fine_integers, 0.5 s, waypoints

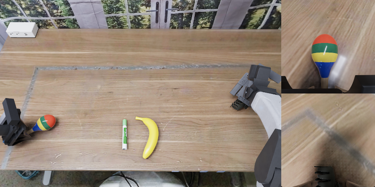R 539 -455 14, 46 -48 -74, -72 -69 0, 73. L 422 432 17, 29 -56 -78, -88 -47 1, 43. Camera 151 -4 765, 50 -1 -87, -4 -100 -1
53941,-45483,1445,24795,-10620,9499,7301,42226,43198,1663,22924,-13672,8013,4259

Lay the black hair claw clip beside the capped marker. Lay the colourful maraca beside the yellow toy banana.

53872,-45478,1609,24844,-10597,9445,7384,42414,43377,1628,22996,-13731,8057,4280
